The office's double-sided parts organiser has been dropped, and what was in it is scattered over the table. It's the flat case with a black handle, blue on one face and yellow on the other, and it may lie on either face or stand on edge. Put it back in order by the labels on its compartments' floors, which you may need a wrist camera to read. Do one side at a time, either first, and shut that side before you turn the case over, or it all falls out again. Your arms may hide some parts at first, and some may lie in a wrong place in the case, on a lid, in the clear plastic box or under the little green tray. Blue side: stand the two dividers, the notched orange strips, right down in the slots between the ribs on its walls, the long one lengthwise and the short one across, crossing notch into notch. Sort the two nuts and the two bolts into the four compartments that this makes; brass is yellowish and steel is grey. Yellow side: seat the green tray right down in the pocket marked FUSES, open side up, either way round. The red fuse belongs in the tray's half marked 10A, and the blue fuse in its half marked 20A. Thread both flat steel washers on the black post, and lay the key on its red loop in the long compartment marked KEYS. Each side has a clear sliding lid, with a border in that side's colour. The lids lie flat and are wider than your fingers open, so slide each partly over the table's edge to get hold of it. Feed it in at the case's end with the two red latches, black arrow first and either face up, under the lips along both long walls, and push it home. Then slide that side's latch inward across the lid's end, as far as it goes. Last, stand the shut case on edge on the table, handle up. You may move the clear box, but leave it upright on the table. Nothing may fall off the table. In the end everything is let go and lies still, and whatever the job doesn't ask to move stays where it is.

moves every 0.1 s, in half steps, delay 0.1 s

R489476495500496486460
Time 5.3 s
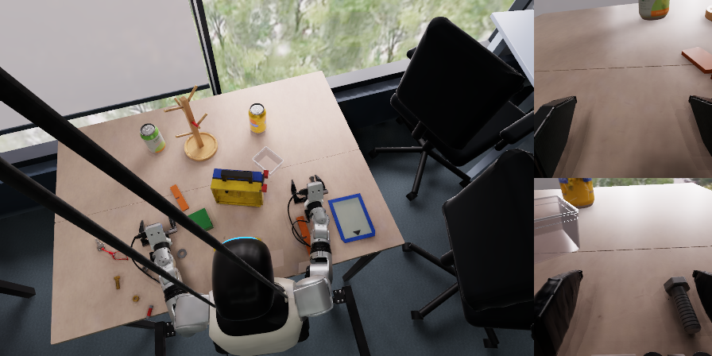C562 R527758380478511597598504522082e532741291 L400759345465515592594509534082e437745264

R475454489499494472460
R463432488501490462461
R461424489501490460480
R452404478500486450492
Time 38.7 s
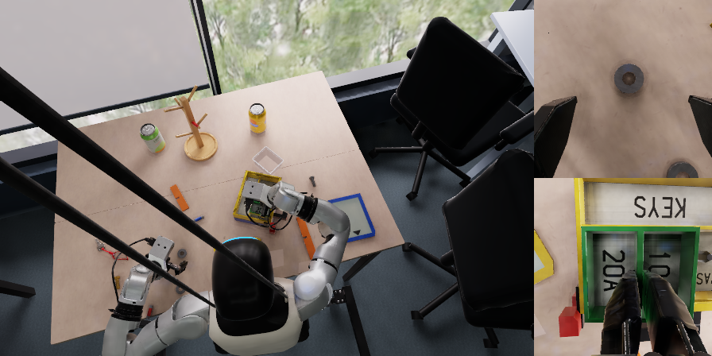C562 R490743348464591520525489596004e538703317 L423753310523583551592499460081e410711247

R500514496e504494498
R500516486
R496514481494500499497
R498510484492500499497
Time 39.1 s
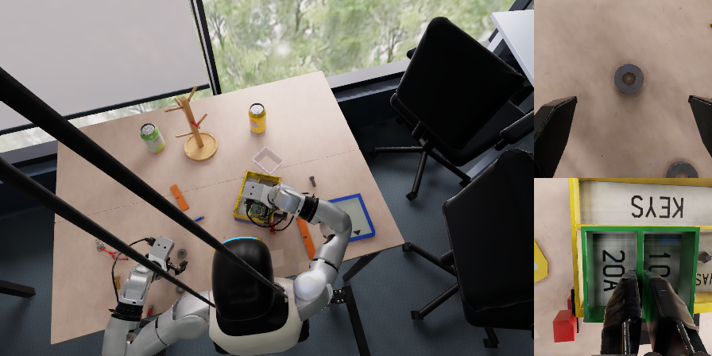C562 R491744349464591522525486596004e539702317 L423753310523583551592499460081e410711247

R498510484490500501497
R499512488486500502497
R499514490481498504497
R499516492479498504497
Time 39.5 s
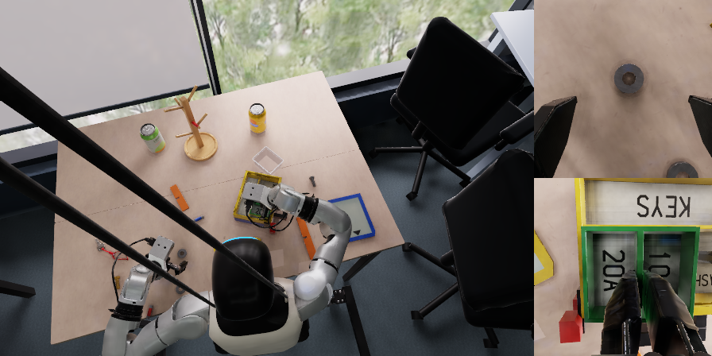C562 R490744347463591519526490596004e539702317 L423753310523583551592499460081e410711247

R501516494482498502497
R500522500490500501497
R498528500494500499497
R498534500
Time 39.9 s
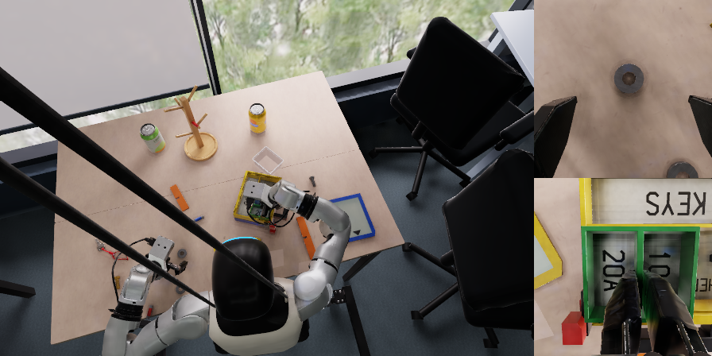C562 R490747347461592511525499597004e538702317 L423753310523583551592499460081e410711247

R498536500
R500526500
R500514498
R500508498
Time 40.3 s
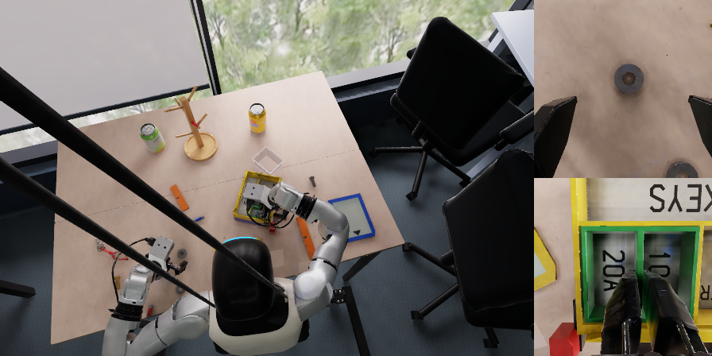C562 R490751347461592510525500597004e538704317 L423753310523583551592499460081e410711247

R500506496
R500506496
R500506496
R500506498
R500504498
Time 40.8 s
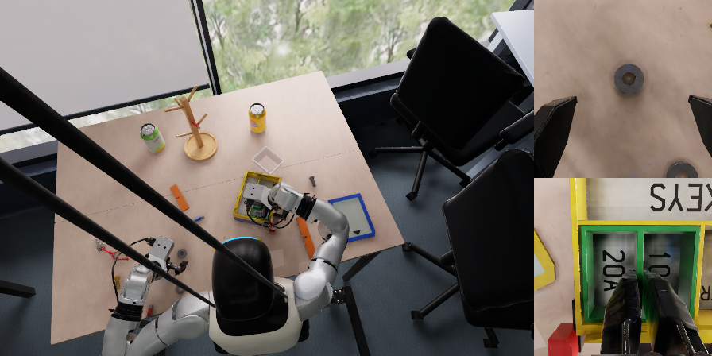C562 R490751347461592510525500597004e537704317 L423753310523583551592499460081e410711247

R500504498
R500504498
R500504498
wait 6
R500502498498500500515 L500500500500500500469
R500502498498500500515 L500500500500500500469
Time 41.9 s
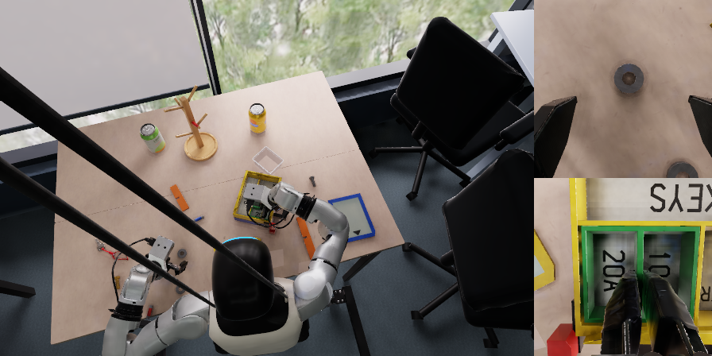C562 R490752347461592510525500597005e537705317 L423753310523583551592499460076e410711247

R500500498498500500512 L500500500500500500481
R500494502
R500494502
R500496502
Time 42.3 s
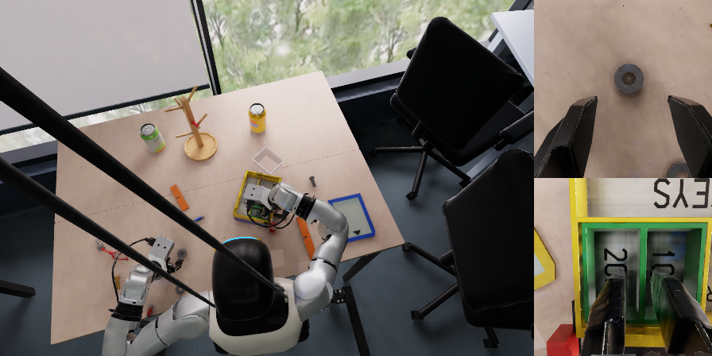C562 R490752347462592508525502597018e537705317 L423753310523583551592499460051e410711247

R500496502
R500484502 L506520517
R500472502 L512542534
R500466500 L512550534
R498466496 L508552519
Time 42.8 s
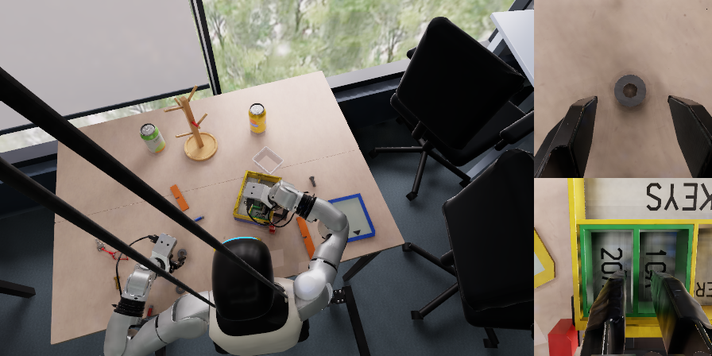C562 R490749348463592510526500597018e537703317 L424756314523582552592499460051e410713250

R498468496 L503544504
R497468494 L502536504
R497480494 L500520504
R497490494 L499508506
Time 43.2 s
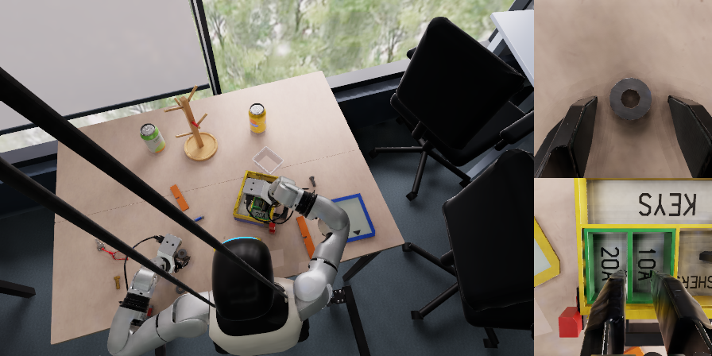C562 R490744348463592511526499597018e537700318 L425763315523583551592499460051e410716252

R497498494 L498506498
R497498496 L498506496
R497498496 L498506496
R497498496 L499506494
R498498498 L499506494
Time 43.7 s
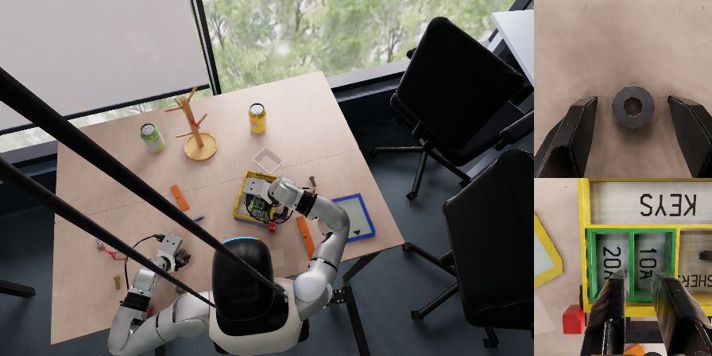C562 R490743348463592510526500597018e537699318 L425763316523582553592500460051e410716252

L499506494
L498504496
L497506494
L497506494
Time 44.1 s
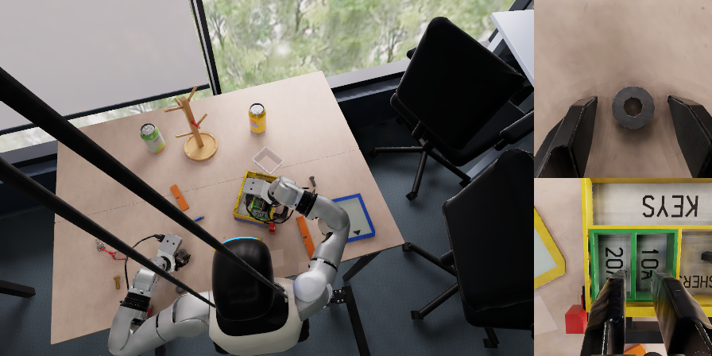C562 R490743348462592510526500597018e537699318 L425763316523582553592500460051e410716252

L499506494
L498504496
L499504494498498500460
L499502494498498500460
L498500496498500500463
L498500498498500500472
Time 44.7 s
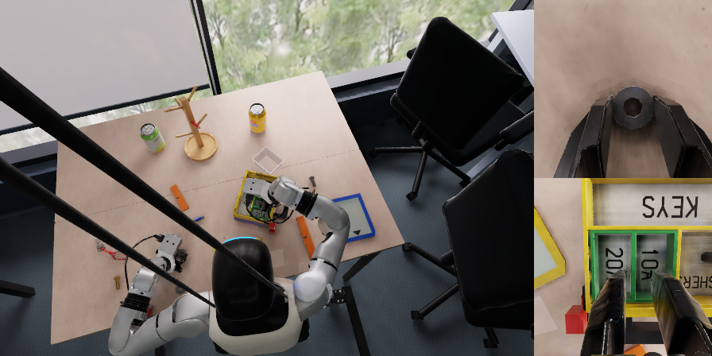C562 R490743348462592510525500597018e537699318 L425763316523581553592500460029e410716252

L498500498498500500472
L498502496498500500472
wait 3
R552498490512528514500 L502474502502500500490
R603496480525556527500 L505450505504502502490
R612484477529560530500 L539450547523508507490
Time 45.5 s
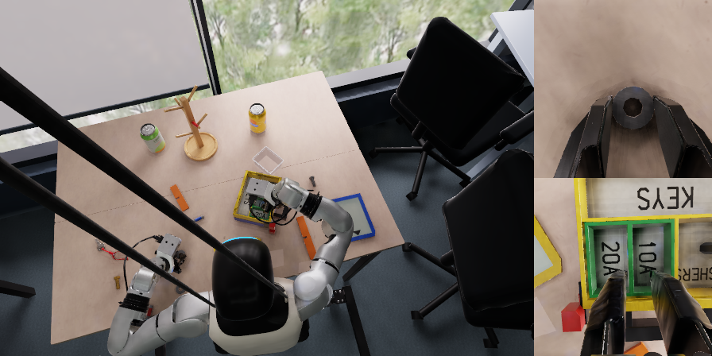C562 R496745347459590517535499594018e542702314 L424762315522583551592499461029e410716253

R581470481527546523500 L571458595545514509490
R566474488526538519500e567498411 L588466623545508507490
R561474493528536521500e562482403 L586468627536500504490
R559474493525536523500 L578460626520488500490
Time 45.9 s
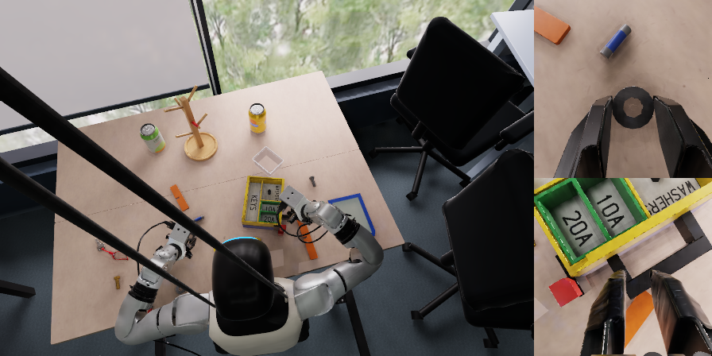C562 R514745343459582540563494577018e559709296 L434754331521571568590513459029e412722263

R553474494525534525500 L575464618506480497490
R558468501529536524500 L582458608497472494490
R560464505532536522500 L586458603491466493490
R595462501539552525500 L604462589485460490490
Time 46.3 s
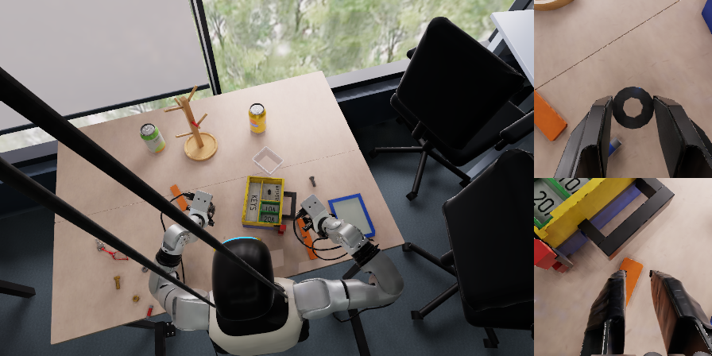C562 R525745339460572556580498560018e566708278 L449746353513566574595512472029e426729289

R629464495543568527500 L607464581483452492490
R601470496532550516500 L624480559479448491490e645444568
R550472504520522500500 L630490546477442493490e630424546
R510488503507502495500 L612500523481450494490
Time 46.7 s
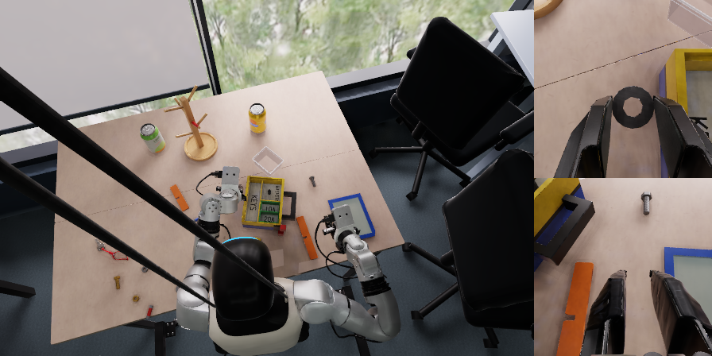C562 R542741338473554580595503531018e563716260 L471743366500575566600502498029e453725306

R504502497 L592504509486458496490
R505504495 L570502502492464499490
R505506495 L576498503494468497490
R503506494 L554494502498480498490
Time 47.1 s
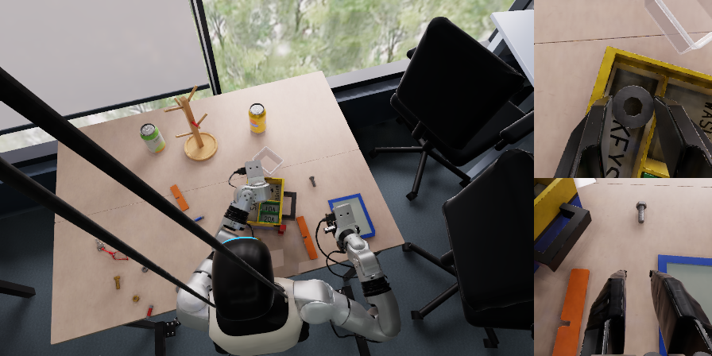C562 R543740338473553581595501530018e563716259 L487746366487583554598501521029e467715309

R500504496 L521490507504488500490
L503484510508496499490
L505480511510500501490
L505480511510500501490
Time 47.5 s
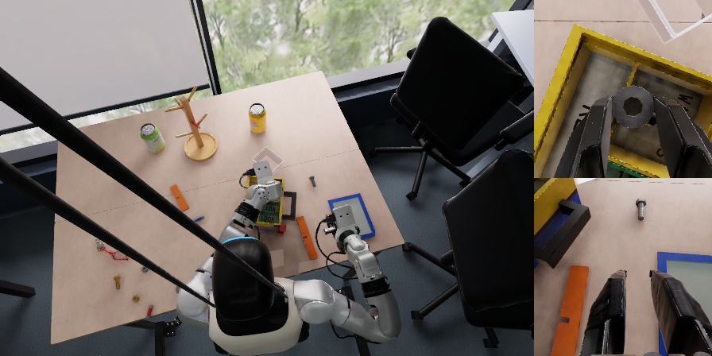C562 R543740338474553581595501530018e563716259 L492747366485585550596501528029e471708309

L505480509510500503490
L505482509508500501490
L507482507508502501490
L505486505
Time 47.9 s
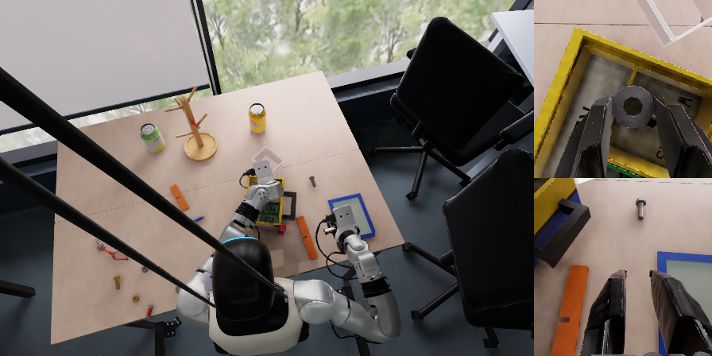C562 R543740338474553581595501530018e563716259 L492746366484584552596501528029e471708309

L503490504
hold
hold
hold
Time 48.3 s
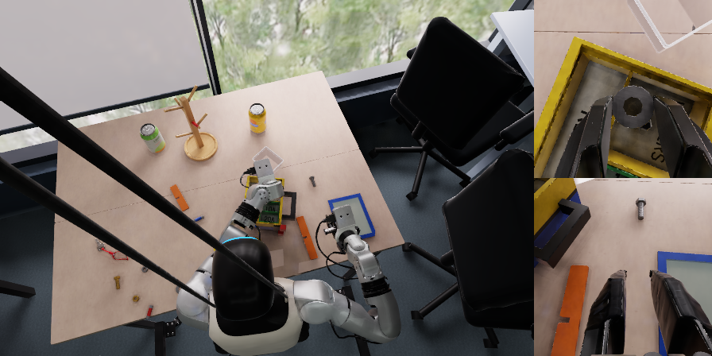C562 R543740338474553581595501530018e563716259 L492745367485583554596500527029e472708309

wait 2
L509502495
L515504490
L518504486
L520506484
L511508491
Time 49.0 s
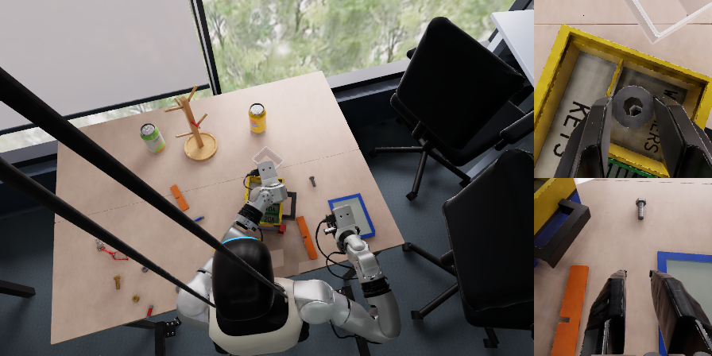C562 R543740338474553581595501530018e563716259 L495745365485583554597501526029e473709308

L507514495
L500518498
L500518500
L502520500
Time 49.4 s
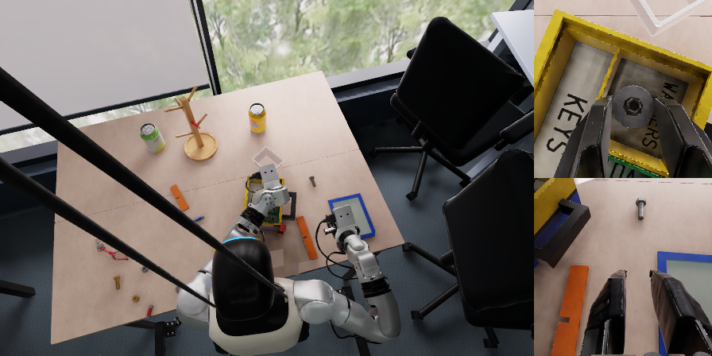C562 R543740338474553581595501530018e563716259 L496747364484583554596501527029e474710307

L502524500
L500522500
L498512500
L500506498
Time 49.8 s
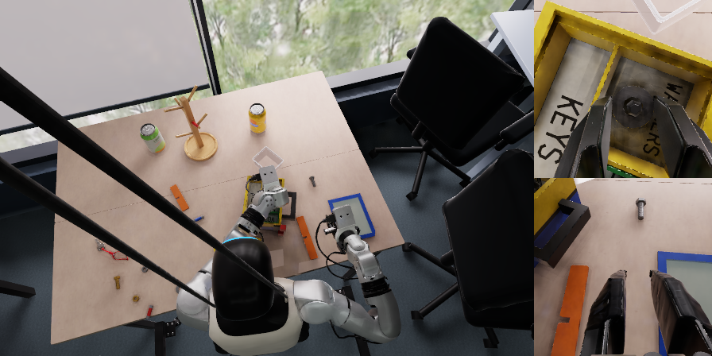C562 R543740338474553581595501530018e563716259 L496750364484583554596501527029e474711307

hold
hold
hold
L500502500500498498514
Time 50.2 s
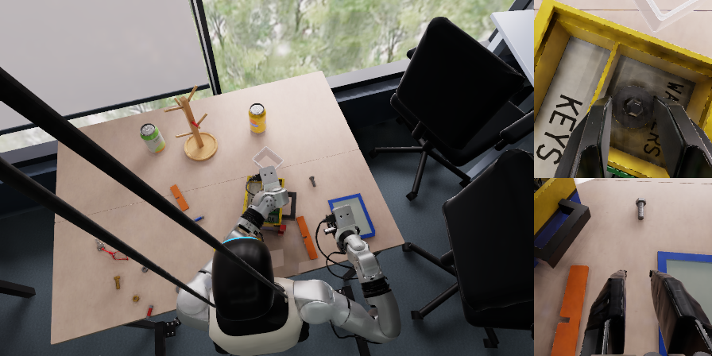C562 R543740338474553581595501530018e563716259 L496751364484583554596501527029e474711307

L500500500500498498507
L500500500500500500505
hold
hold
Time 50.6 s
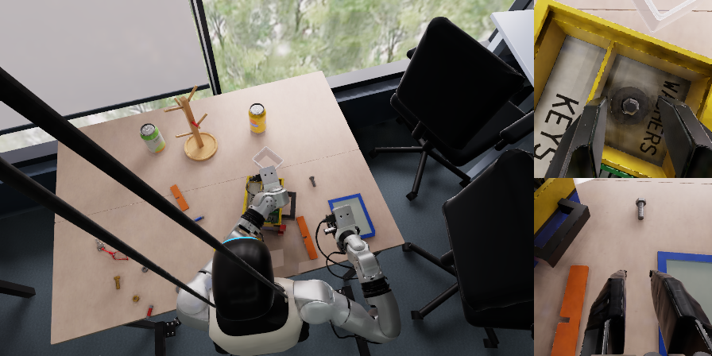C562 R543740338474553581595501530018e563716259 L496751364485583554596500527036e474711307

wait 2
L500472500
L500444500
L482440516504508482500
L462452534508516467500
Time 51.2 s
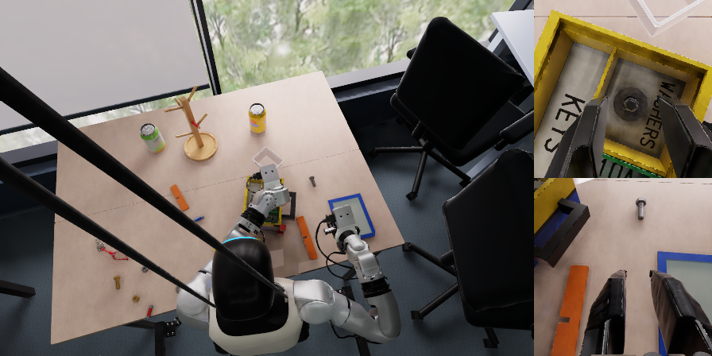C562 R543740338474553581595501530018e563716259 L496746364485583554596501527036e472712307

L422472529520532450500
L404480511529548441500
L399492468535550446500
L401498434533544460500
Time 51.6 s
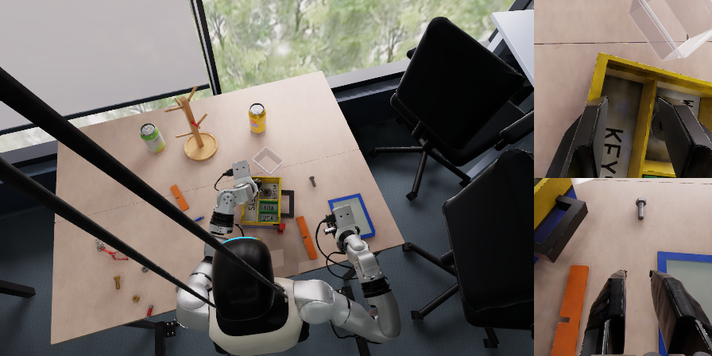C562 R543740338474553581595501530018e563716259 L480745368517577562595471510035e457724306

L415516401524534469500
L413534387515526480500
L412548375507516489500
L407558366503510494500e409534352
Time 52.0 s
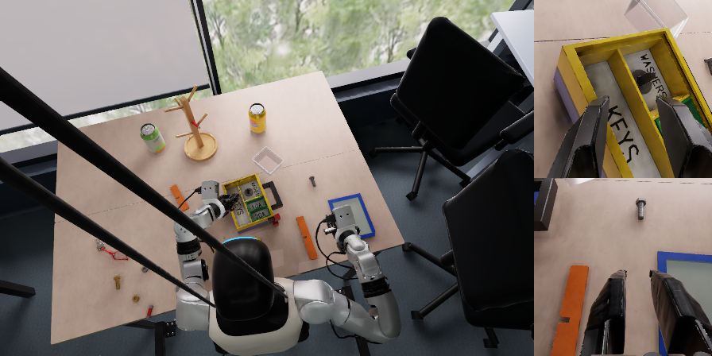C562 R543740338474553581595501530018e563716259 L466742355545555570585449485034e440736294

L500500500500500500500
L500500500500500500500
L538474537503502492500
L487510494496496498500
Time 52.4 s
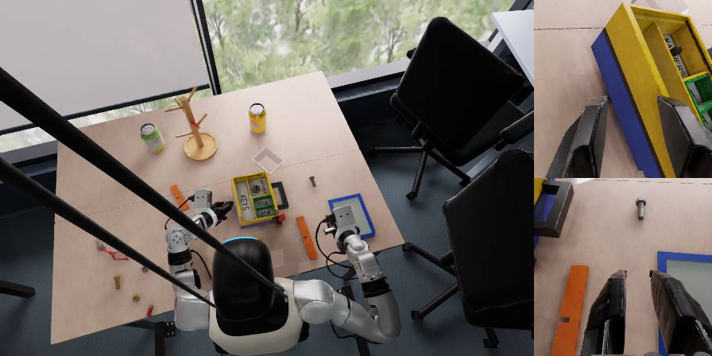C562 R543740338474553581595501530018e563716259 L462745351546555570585451484035e435738288

L492502499
L494498499e514504504
L494498499e514504504
L492498499
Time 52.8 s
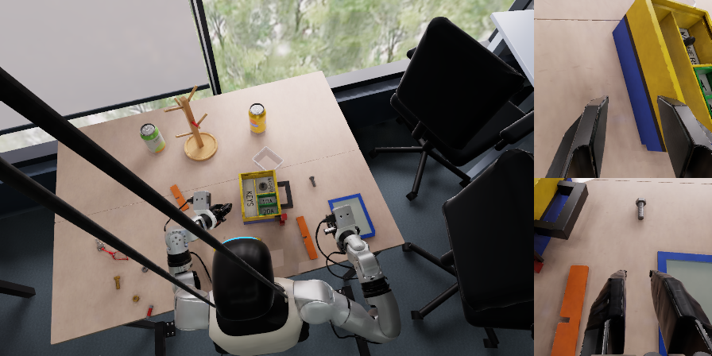C562 R543740338474553581595501530018e563716259 L462746350545556569585450485035e435739287

L492498501
hold
hold
hold
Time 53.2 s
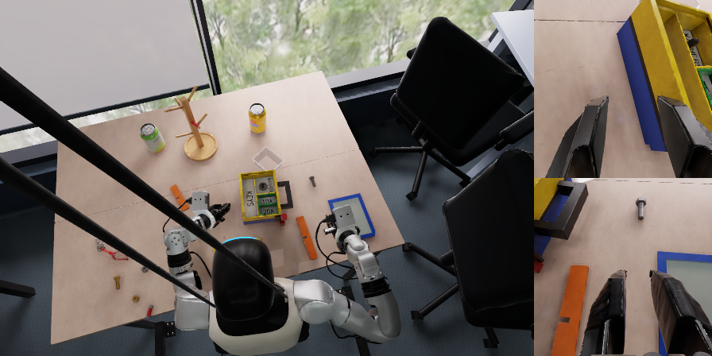C562 R543740338474553581595501530018e563716259 L460746350544556570586450486035e436739287

hold
hold
L515476494502530514484
L525452489507560529484
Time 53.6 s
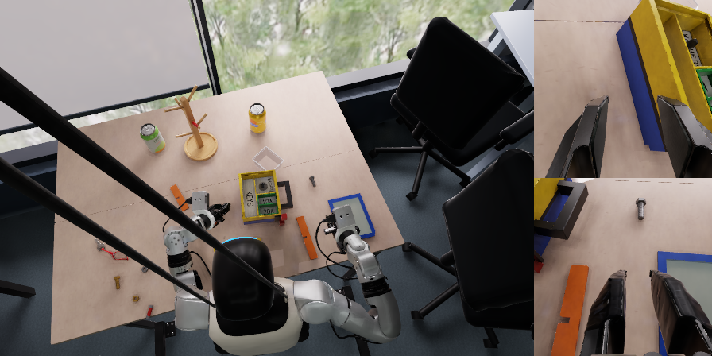C562 R543740338474553581595501530018e563716259 L461745350545556570586451484032e435738288

L530466481504568535491
L529500475499556528500e453444525
L525518479497544524500e455452509
L522510486501540522500
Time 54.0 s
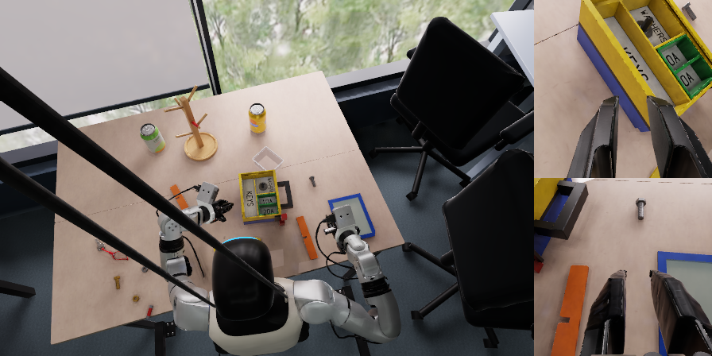C562 R543740338474553581595501530018e563716259 L465739348557562553581466452020e429728296

L540504485505558527500
L543506481508572537500
L541512481511580544500
L543518477509582543500
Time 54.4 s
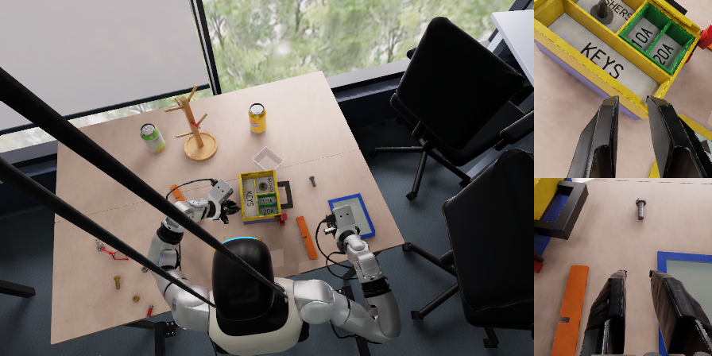C562 R543740338474553581595501530018e563716259 L473738344563571532561482423020e424716301

L539520478509580545500
L537516480509580545500
L521512490507552529500
L502510502504522515500
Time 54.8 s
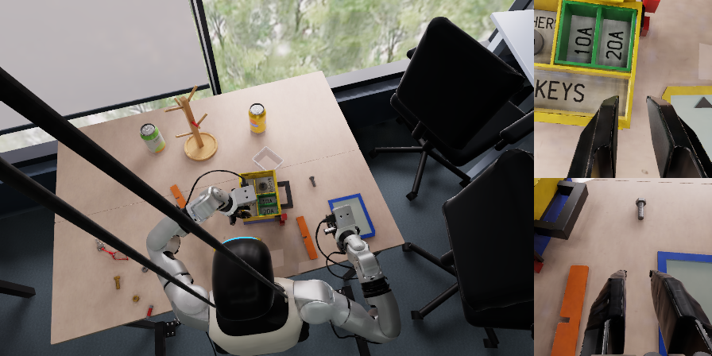C562 R543740338474553581595501530018e563716259 L482739339553585506517496402020e428703308

L493502511
L496494514
L498490516504496498500
L498490516504496497500
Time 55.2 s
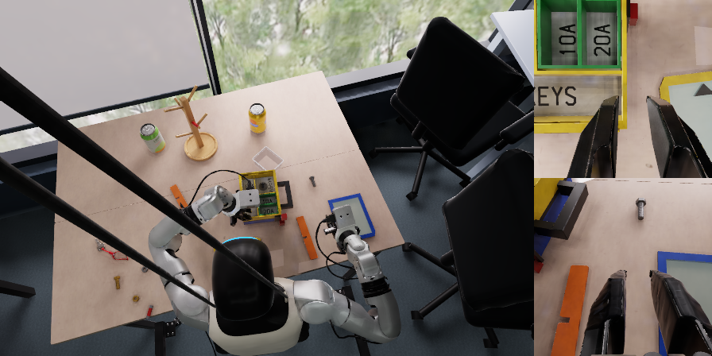C562 R543740338474553581595501530018e563716259 L482741338549587502511496401020e430701309

L501490512504496497500
L501492506
L500496504
hold
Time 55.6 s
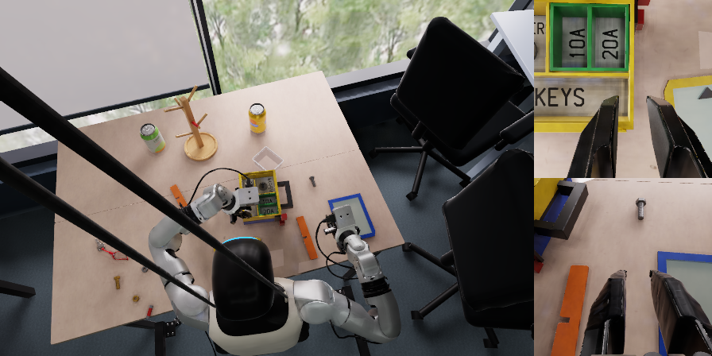C562 R543740338474553581595501530018e563716259 L482740340551586504512498401020e430701309

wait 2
L510518501500500502500
L520536498502502502500
L520546498
L512544499
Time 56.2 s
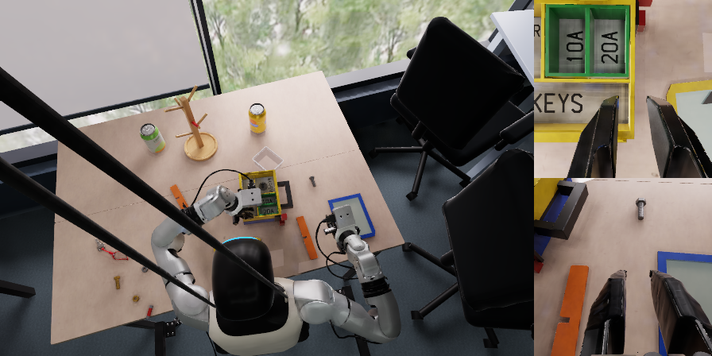C562 R543740338474553581595501530018e563716259 L484743340550587505512498401020e431703309

L506540501
L504540500
L502526498
L504512498
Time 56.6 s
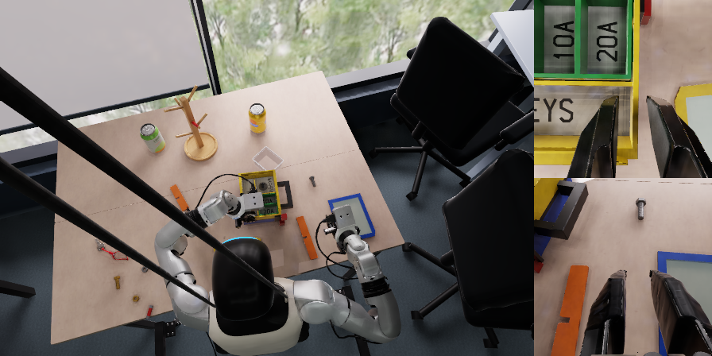C562 R543740338474553581595501530018e563716259 L484750340550587505513498401020e432707309

L502504498
L502504498
L502502496
L502502496
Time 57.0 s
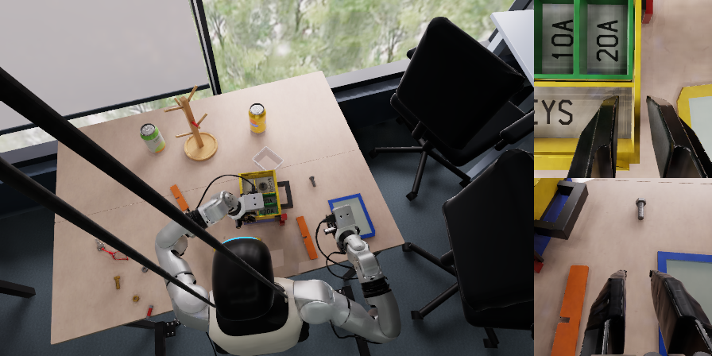C562 R543740338474553581595501530018e563716259 L484750340550587505513499401020e432707309

L502502496
L502502496
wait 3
L502500500500500500481
L500500500500500500481
L500500500500500502492
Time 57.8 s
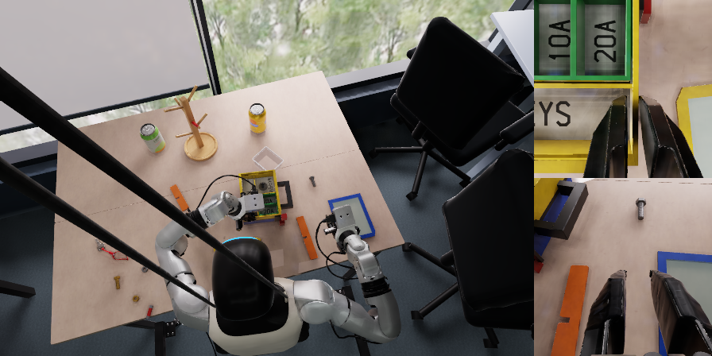C562 R543740338474553581595501530018e563716259 L485751340550587505512499401006e432708309

hold
hold
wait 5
L490486497500510500498
L483472494500520500498
